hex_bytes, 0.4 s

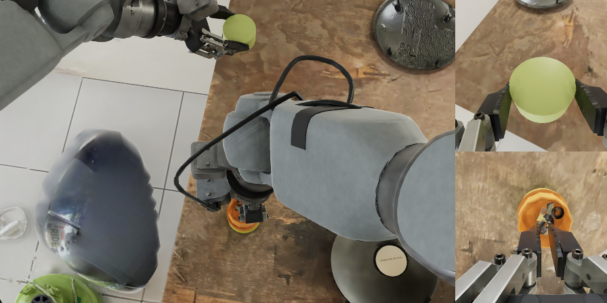R 33 899 218, 0 100 -1, -8 1 100, 13. L 19 853 507, 74 64 21, 28 0 -96, 55. Camera 960, 0 94 33, 100 0 0

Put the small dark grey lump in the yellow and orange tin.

80480570A7F67EF802BDD80080080080080080091B
